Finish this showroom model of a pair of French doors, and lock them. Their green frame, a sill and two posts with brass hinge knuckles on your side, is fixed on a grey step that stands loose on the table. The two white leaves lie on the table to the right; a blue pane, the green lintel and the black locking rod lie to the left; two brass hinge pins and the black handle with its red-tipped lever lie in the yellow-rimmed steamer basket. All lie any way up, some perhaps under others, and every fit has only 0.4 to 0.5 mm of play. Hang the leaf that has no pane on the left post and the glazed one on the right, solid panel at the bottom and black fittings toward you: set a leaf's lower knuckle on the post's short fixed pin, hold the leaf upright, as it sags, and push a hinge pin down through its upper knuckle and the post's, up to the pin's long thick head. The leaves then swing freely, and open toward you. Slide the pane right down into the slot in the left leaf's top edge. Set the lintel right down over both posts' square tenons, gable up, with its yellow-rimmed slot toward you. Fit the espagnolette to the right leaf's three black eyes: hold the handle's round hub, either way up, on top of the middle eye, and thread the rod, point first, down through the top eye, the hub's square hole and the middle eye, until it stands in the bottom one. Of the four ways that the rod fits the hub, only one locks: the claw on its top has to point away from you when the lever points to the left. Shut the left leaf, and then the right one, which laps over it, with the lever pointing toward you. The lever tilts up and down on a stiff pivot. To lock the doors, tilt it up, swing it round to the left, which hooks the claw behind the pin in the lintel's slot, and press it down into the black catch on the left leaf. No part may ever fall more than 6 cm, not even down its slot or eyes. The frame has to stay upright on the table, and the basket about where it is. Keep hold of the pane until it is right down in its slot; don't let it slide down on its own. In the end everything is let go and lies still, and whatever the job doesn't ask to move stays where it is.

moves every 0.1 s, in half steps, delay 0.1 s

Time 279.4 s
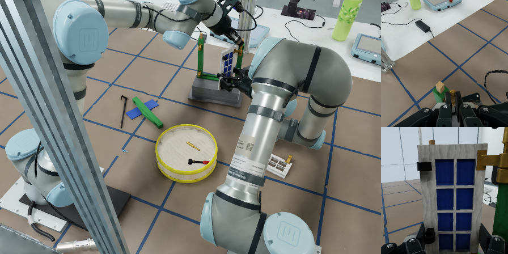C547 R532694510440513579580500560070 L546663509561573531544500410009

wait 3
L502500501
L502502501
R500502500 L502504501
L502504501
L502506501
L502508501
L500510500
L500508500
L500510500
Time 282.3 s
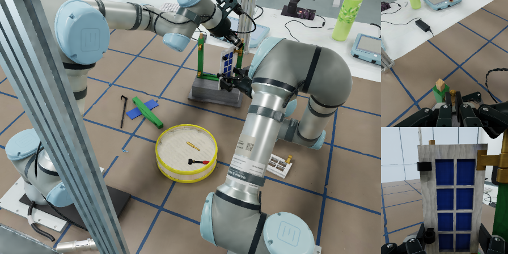C547 R532694510440513579580500560070 L546665509561573531544501410009

R500502500500500500510 L500504500497500500508
R500502500500500500510 L500504500497500500508
R500502500500500500510 L500504500499500502508
R500502500499500502509
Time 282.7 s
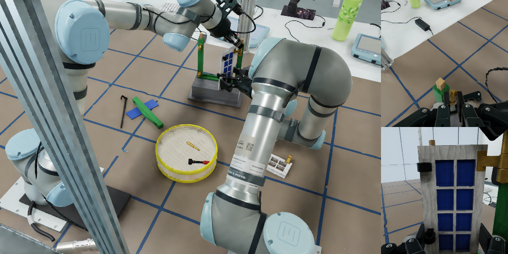C547 R532694509440513579580500560076 L545666509561573530544500410016

hold
L503498500
hold
hold
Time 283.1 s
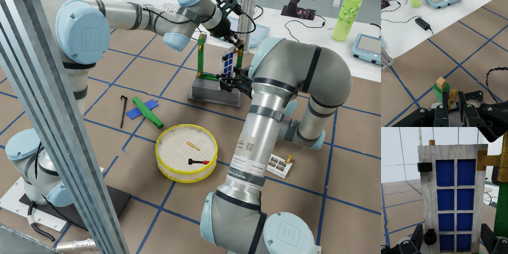C547 R532695509440513579580500560080 L545666510561574530545500411017

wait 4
R510496485 L488486495
R524494470 L478474491
R538492448488512511500 L456462472500508500500
R548490430477524523500 L436456452503518500500
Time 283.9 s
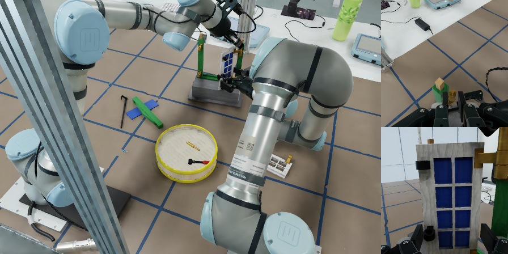C547 R533695508440513579580501560080 L545665509561574530544500410017

R552496410457540540500 L417482419504532501500
R556504397442554553500 L405508390506546502500
R552510386432564565510 L402540369507554504507
R550516379425570570510 L401564355507560504507
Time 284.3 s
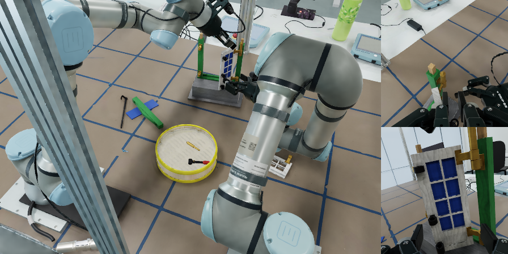C547 R539695499450518585586521547080 L536662500563573524533502406017

R549522375422574573510 L404580349507564504507
R547526371421576574510 L407590346507564504507
R544530368420576576500 L408596344509566502500
R542532367420578576500 L409600343509566502500
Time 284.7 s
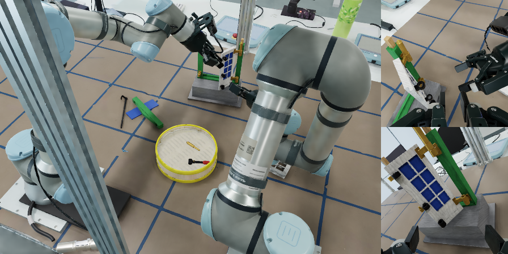C547 R545697485468534588582556508089 L525671483566574509508505400024

R541532366418578575500 L409602343509566502500
R539534364418578575500 L409602343509566502500
R538534363418576575500 L411604344507566504500
R536536362418576575500 L412606345507566504500
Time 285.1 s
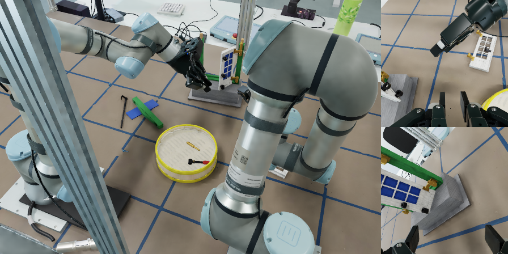C547 R551700469482556581556574462089 L514683464566575494480509402024

R535536363418576575500 L414608352507564504500
R535538363418576575500 L417610358507562504500
R532540363418576575500 L428608378507556504500
R531540365418576575500 L439606396506550502500
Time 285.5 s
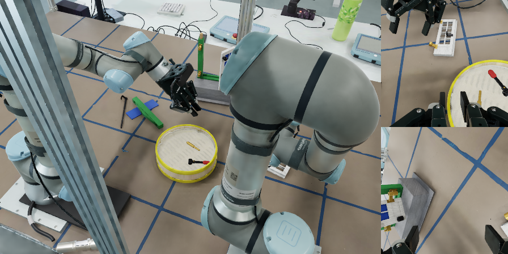C547 R556705454484576563515565426089 L504696446560577479454512412024

R530544369420576573500 L457592428506540502500
R530546375422576573500 L470580452504530501500
R524550394428568567500 L483558471502520501500
R521552409436562561500 L490536484502510501500
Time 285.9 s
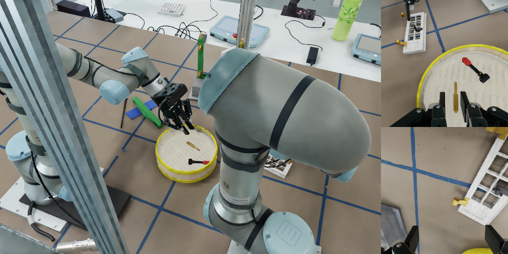C547 R560711438475587542473535410089 L498707437555578471439513422024

R513550437449548549500 L494520492
R506550460461536535500 L497510495
R503536479475524523500 L497506497
R501524490485514514500 L498504499
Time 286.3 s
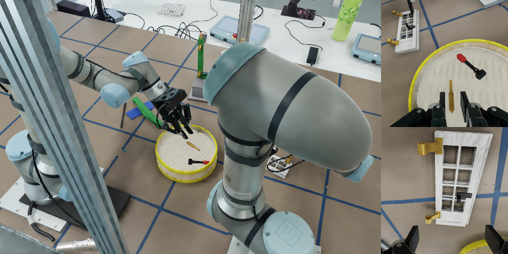C547 R562717429463589528449506414089 L498710435554578469437514424024

R501514496493506508500
R500506497
hold
hold
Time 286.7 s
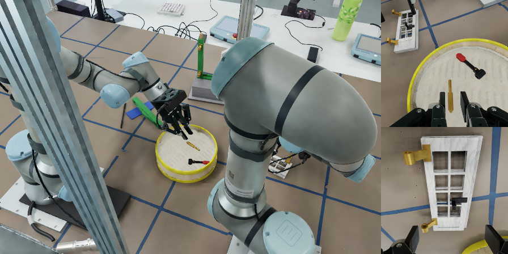C547 R562719428460588526445500416089 L498711435554578469437513424024

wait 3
R499516502 L503514503
R496530502 L505528504
R496542502 L506540505
R494550500 L506548505
R494550500 L506548505
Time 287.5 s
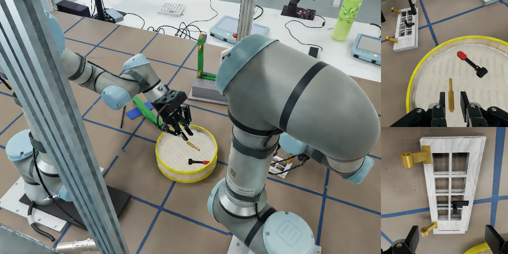C547 R562722429460588526445500416089 L498713436554578469437513424024

R496548499 L505546504
R496540499 L505538504
R497536500 L503534503
R498526499 L504526501
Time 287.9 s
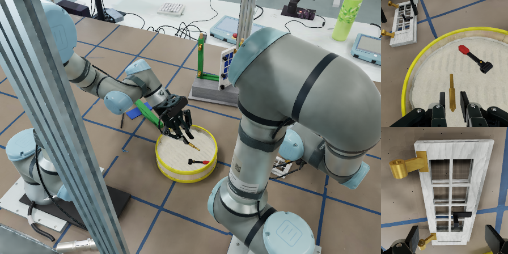C547 R561728429460588526445500416089 L498719436554578469437513424024

R498520499 L503520500
R498514499 L503512500
R498508499 L500508500
R498506499498500499460 L500504500498502499476
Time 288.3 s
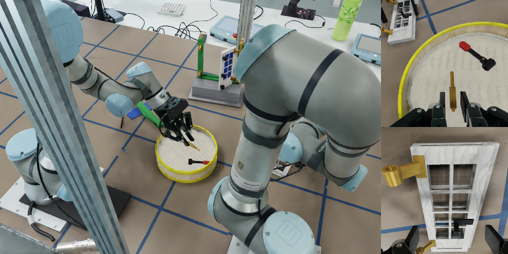C547 R561730429460588526445500416089 L499721437554578469437513424024

R498504499498500499460 L500502500498502499476
R498502499498500499460 L500502500498502499476
hold
R500500500500500500460 L502500501500500500487
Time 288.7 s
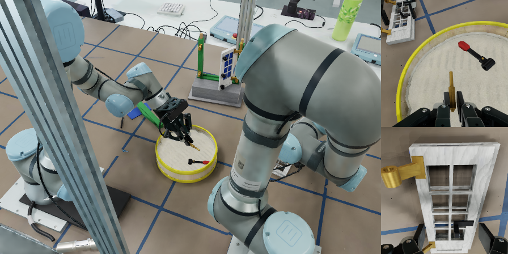C547 R561731429461588525445500416072 L499722436554578468436513424011

R500500500500500500460 L502500501500500500492
R500500500500500500460 L500500500500498500492
R500500500500500500460 L500500500500498500492
hold
